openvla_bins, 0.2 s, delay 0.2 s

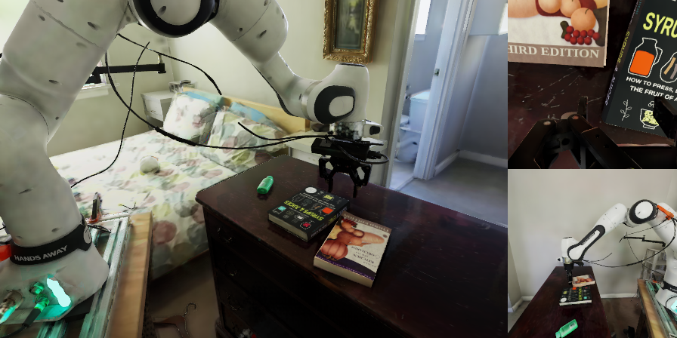R 254 66 843, 6 91 42, -85 -17 49, 67. Camera 520, -6 -90 -43

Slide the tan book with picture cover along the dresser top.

136 131 122 128 129 129 191
